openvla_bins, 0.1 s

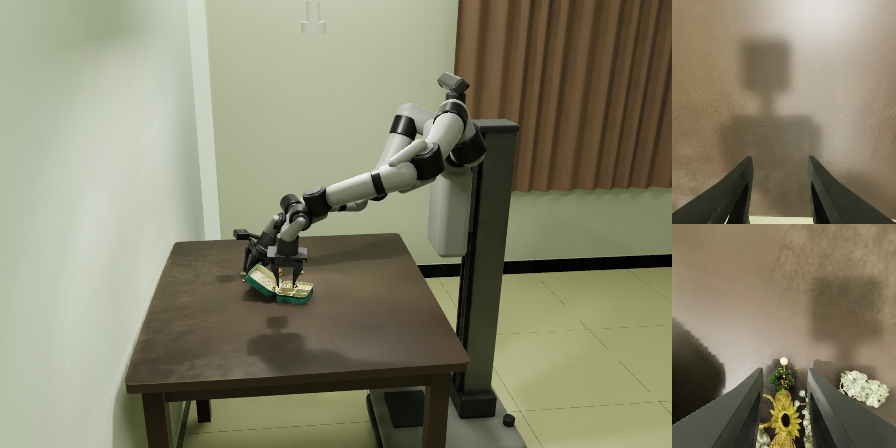R -276 147 1921, -54 84 2, -45 -31 84, 28. L -132 156 1606, -7 93 37, 100 4 9, 34. Camera 831, 0 -94 -34

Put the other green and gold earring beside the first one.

128 130 128 128 128 128 78 128 128 128 128 128 128 100
